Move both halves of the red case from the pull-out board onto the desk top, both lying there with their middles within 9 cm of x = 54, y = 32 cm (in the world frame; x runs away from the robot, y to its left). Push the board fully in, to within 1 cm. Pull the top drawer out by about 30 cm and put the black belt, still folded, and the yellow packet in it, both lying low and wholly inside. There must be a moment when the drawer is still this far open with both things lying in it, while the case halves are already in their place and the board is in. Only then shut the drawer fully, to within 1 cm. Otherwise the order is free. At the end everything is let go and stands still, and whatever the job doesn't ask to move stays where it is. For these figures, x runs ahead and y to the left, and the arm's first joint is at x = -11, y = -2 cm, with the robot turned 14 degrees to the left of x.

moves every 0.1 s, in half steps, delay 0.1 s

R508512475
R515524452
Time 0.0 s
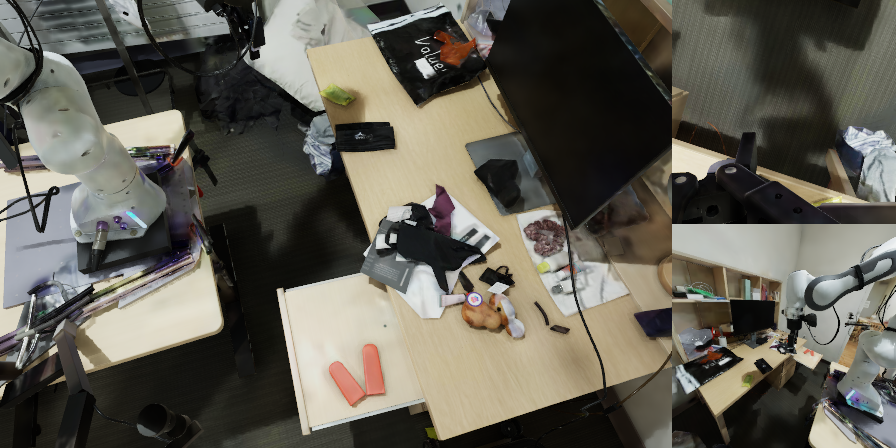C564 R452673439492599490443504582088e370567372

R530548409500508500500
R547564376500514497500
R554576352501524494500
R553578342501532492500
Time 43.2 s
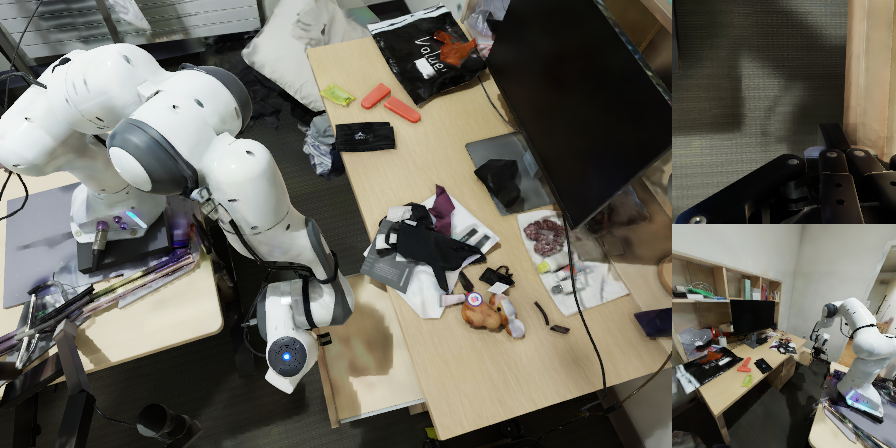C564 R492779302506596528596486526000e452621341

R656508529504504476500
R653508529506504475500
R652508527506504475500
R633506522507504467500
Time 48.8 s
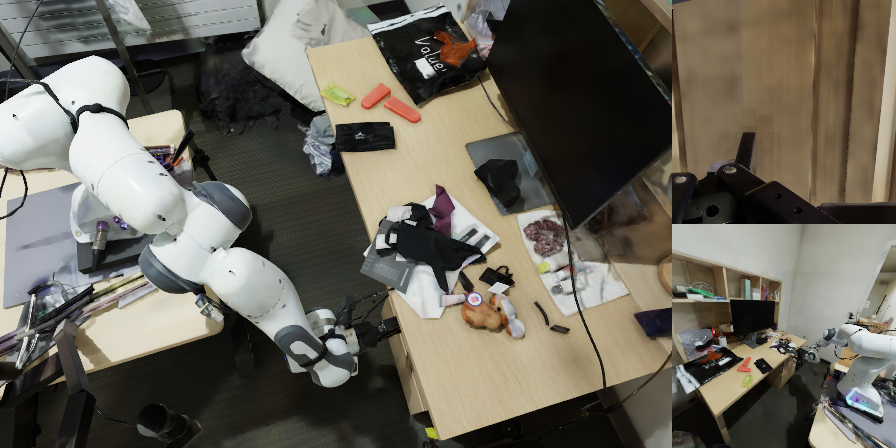C564 R556791317592521532521402504088e442675325

hold
R502498499
R507498499
R507498499
R507498499
R486498496500500497500
R468498492501498494500
R450494514501496489487
R433492538503496485487
R427486581502494483470e494468477
R429478613502492480480e502462483
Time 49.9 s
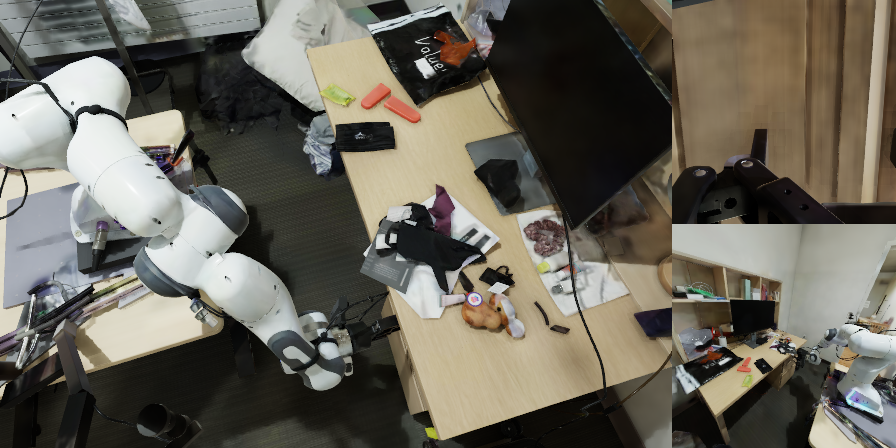C564 R550790321593513534513401501074e441675323

R440474620499494483467
R447470614499494486477
R460470588497496490481
R470470565497498492490
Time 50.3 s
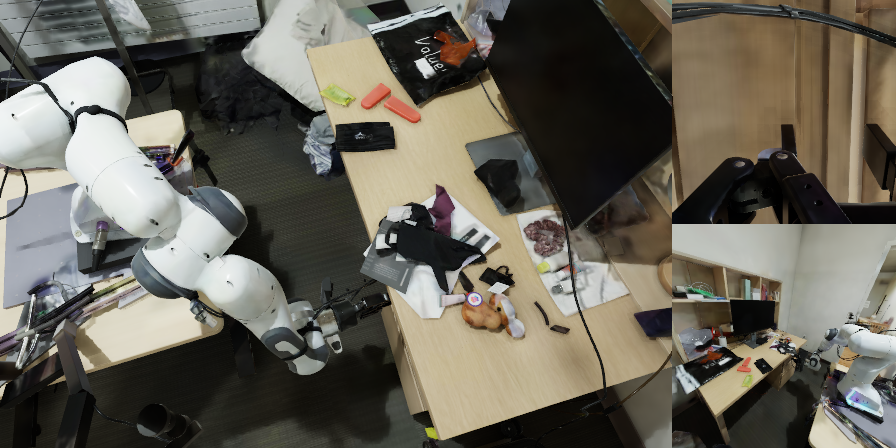C564 R543788337593503538504400498039e440674322

R480476536495500497500
R485480520494500499500e510466497
R489484509493500501500e510468497
R489486506493500501500
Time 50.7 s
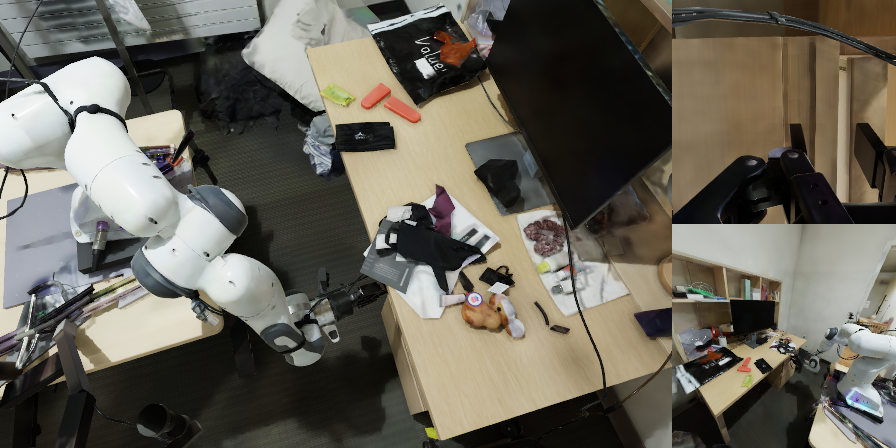C564 R542786341593500537502400497035e441673322

R491490507491500502500
R489492509491498502500
R490494510494498502500
R493496508
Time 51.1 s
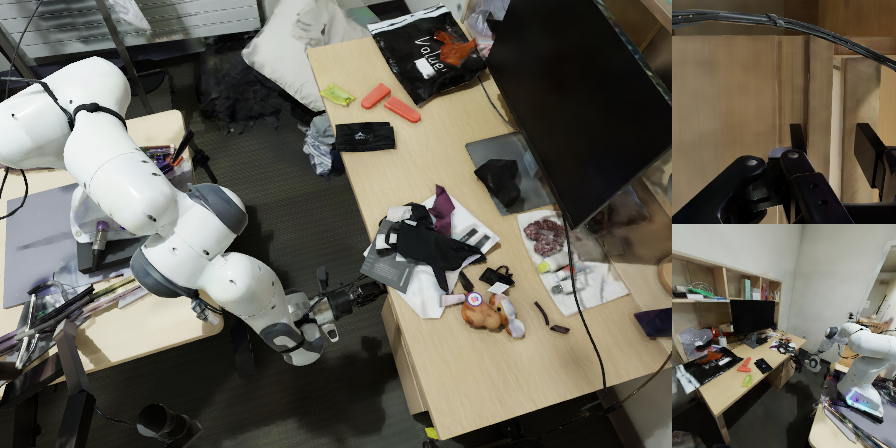C564 R541785341593501537502400499035e441671322

R495498504
hold
hold
R502504499
